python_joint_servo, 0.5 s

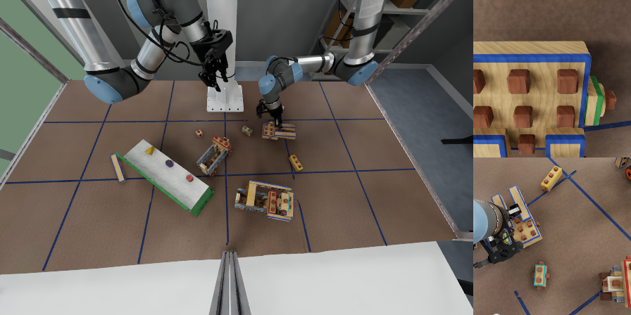R joints 31 -39 126 -114 114 21, 336 -10 395, 7 35 -93, 81 -57 -15, 54. L joints -21 -109 -119 -60 -91 -330, 317 339 96, 9 48 -87, -98 20 0, 31. Camera 857 1 809, -41 7 -91, 6 100 5
right.servo_j([0.550, -0.687, 2.202, -1.996, 1.988, 0.368])
right.gripper.move(0.054)
left.servo_j([-0.367, -1.903, -2.077, -1.047, -1.585, -5.768])
left.gripper.move(0.031)

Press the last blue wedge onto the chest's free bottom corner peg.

left.servo_j([-0.368, -1.904, -2.055, -1.069, -1.591, -5.769])
left.gripper.move(0.000)
